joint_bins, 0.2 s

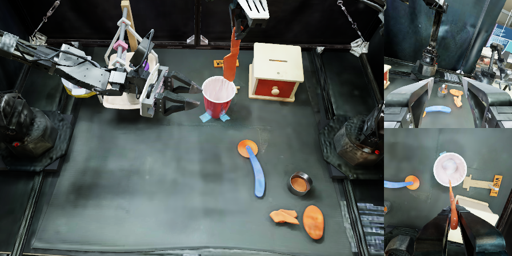R joints -27 3 -18 8 95 -37, 151 -97 309, -5 19 -98, 98 21 -1, 5. L joints 2 -9 43 17 -37 -31, -21 -2 282, -15 -99 0, -94 15 29, 46. Camera -427 -3 812, 52 1 -85, 3 -100 0

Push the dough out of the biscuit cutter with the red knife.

116 118 139 129 128 124 0 128 128 128 128 128 128 181
